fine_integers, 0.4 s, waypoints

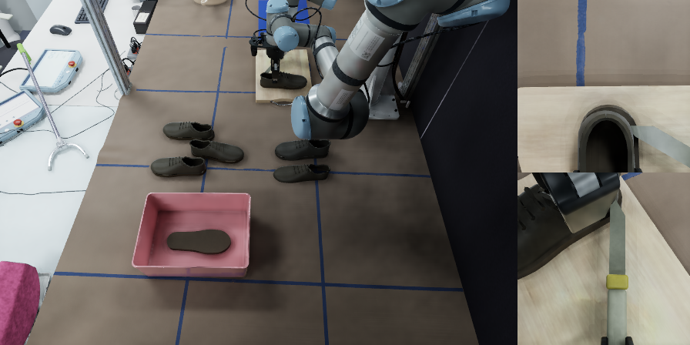R 338 -192 53, 12 23 -97, 88 -47 0, 18. L 361 -41 59, 0 0 -100, 4 -100 0, 48. Camera 382 1123 1031, 2 -57 -82, -100 -3 -1
33790,-19160,5277,-25613,-15409,-3350,1752,36113,-4052,5888,-31390,-583,6,4811

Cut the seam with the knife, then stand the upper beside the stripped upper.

30805,-19421,5283,-25604,-15415,-3324,34,36107,-4053,5882,-31405,-588,-1,785
